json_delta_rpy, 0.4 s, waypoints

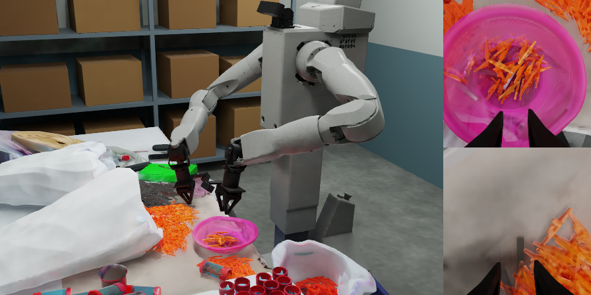R 494 17 30, -19 8 -98, 46 89 -2, 30. L 451 327 130, 22 5 -98, 20 -98 0, 24. Camera 951 1708 897, -31 -89 -34, -94 33 0

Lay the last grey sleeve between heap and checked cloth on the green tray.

{"right": {"position": {"x": -7.5, "y": 6.0, "z": -5.6}, "rotation": {"roll": 0.4, "pitch": 0.0, "yaw": 0.2}, "grip": 0.35}, "left": {"rotation": {"roll": 0.1, "pitch": -0.1, "yaw": 0.0}}}
